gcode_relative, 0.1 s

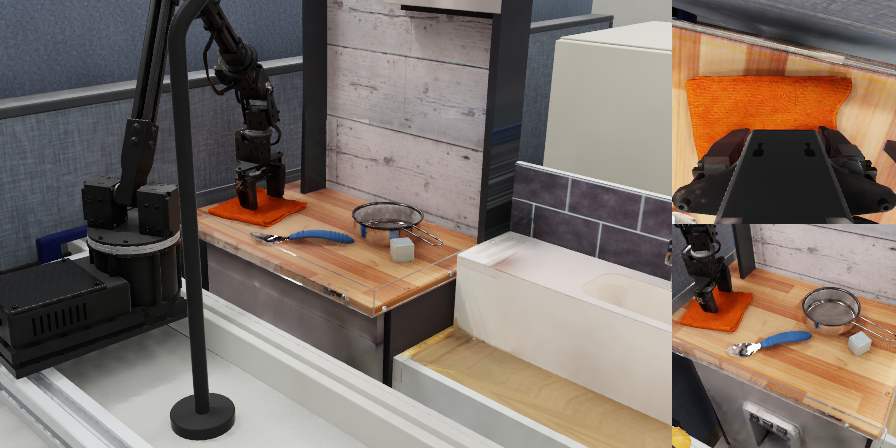R 302 183 19, 2 1 -100, 97 23 3, 52. Camera -348 -695 394, 63 69 -36, 74 -67 0

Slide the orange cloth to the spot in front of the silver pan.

G91 G1 X0.8 Y0.4 Z1.1 A0.2 B-0.3 C0.1 S51.8
